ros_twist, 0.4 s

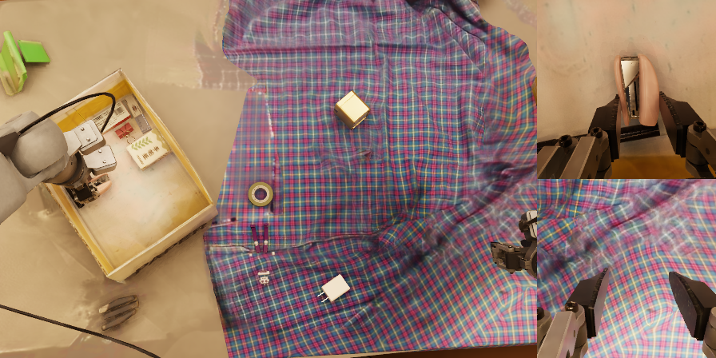R 283 -375 151, 30 3 -95, 8 -100 0, 52. L 414 361 27, 0 0 -100, -88 -47 0, 30. Camera 146 28 1238, 23 0 -97, -1 -100 0

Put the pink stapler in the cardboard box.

right_twist: {linear: {x: 0.000, y: 0.000, z: 0.000}, angular: {x: 0.00, y: 0.00, z: 0.00}}
right_gripper: {position: 0.052}
left_twist: {linear: {x: 0.000, y: -0.001, z: -0.006}, angular: {x: 0.00, y: 0.01, z: 0.00}}
left_gripper: {position: 0.045}
